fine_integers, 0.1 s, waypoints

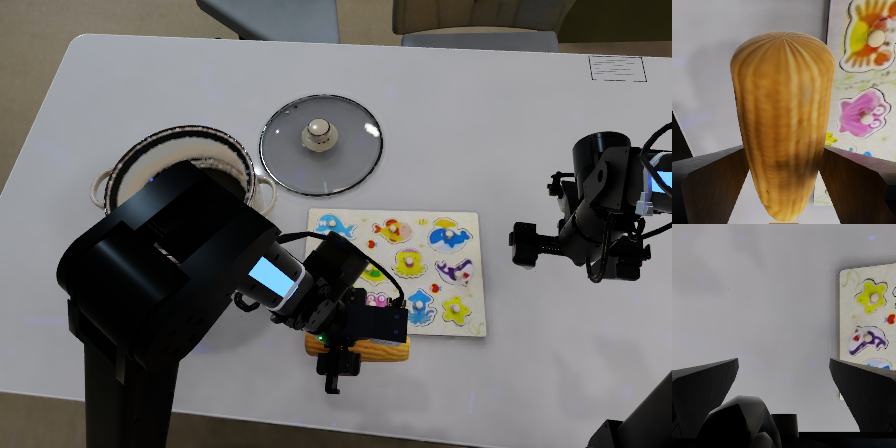R 287 -278 131, 2 0 -100, 18 98 0, 83. L 204 12 73, -4 -34 -94, 99 -12 0, 47. Camera -1 0 850, 46 5 -89, -1 -100 -6
28704,-27782,13110,2894,31122,-19,8286,20401,1167,7291,21613,19158,-3741,4667

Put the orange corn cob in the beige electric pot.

28679,-27690,13125,2897,31119,-23,8375,24407,6164,10247,21691,19084,-3636,3434
